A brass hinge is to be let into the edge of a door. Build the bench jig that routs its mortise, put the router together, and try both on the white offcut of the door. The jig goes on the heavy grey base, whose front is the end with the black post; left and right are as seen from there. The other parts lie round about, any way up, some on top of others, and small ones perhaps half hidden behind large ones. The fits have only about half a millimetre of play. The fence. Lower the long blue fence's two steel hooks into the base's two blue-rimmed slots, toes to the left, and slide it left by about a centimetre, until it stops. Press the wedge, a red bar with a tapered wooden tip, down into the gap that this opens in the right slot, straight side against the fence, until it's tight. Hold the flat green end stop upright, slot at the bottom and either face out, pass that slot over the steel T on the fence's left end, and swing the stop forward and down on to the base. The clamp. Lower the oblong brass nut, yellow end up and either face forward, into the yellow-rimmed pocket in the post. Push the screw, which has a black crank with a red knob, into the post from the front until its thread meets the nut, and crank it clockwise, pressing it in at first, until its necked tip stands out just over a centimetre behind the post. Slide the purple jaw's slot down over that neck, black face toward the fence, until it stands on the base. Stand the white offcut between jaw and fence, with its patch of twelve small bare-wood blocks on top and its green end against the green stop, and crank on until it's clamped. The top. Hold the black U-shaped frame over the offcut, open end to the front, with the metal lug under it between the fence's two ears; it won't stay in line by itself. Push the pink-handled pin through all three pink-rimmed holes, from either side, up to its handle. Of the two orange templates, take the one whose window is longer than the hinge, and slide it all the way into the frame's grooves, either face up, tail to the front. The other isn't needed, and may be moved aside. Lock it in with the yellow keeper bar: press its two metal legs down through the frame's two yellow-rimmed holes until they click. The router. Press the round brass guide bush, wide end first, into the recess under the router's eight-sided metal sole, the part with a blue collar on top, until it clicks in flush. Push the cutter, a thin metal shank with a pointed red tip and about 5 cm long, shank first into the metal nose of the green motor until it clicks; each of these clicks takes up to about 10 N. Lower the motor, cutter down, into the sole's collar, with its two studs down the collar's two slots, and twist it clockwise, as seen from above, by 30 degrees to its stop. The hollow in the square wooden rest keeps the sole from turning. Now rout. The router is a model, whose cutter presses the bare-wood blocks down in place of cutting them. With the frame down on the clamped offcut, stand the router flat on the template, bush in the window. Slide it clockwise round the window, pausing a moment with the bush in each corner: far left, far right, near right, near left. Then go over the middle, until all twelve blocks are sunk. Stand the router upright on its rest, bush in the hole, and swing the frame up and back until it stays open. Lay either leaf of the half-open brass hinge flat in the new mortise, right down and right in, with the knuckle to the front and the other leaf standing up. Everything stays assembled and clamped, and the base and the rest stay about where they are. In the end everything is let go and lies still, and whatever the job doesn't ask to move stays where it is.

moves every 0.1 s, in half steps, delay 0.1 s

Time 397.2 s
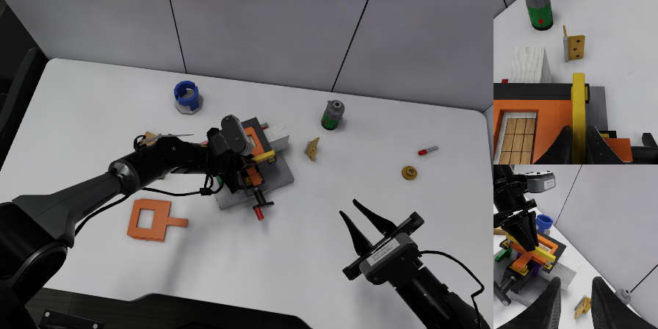C568 R540653294448519583573460555021 L500689330567569528538500408009

L500526498
L500526498
L500526498
L500526500
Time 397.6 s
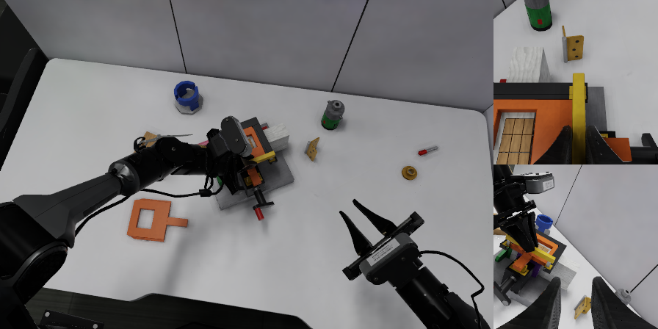C568 R540653294448519583573460555021 L500689329567569528538500408009

L498528500
L500500500500500500492
hold
hold
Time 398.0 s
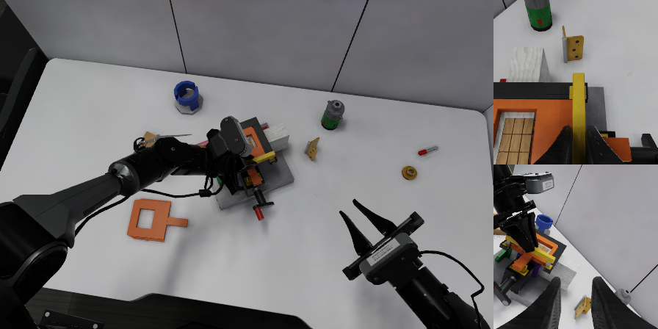C568 R540653294448519583573460555021 L500689329567568528538500408009

hold
L500502500
L500500500499502504492
L500502500
hold
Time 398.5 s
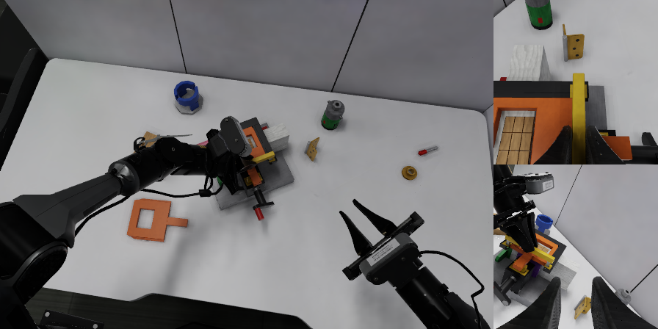C568 R540653294448519583573460555021 L500690329567569528538500408009

L504500499
L504502499
L504504499
L504506499
